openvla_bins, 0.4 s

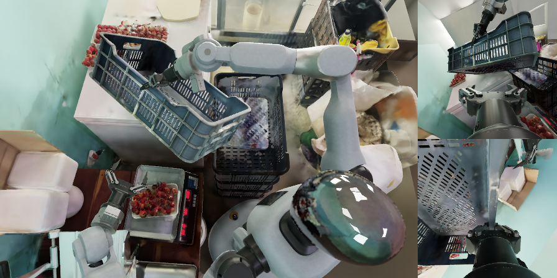R -236 -182 899, -81 23 53, -49 21 -84, 13. L -270 94 897, 17 -70 69, 86 45 24, 102. Camera 1305, 0 -38 -93

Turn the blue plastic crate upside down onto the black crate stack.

144 88 130 115 123 154 0 151 98 149 138 122 143 255
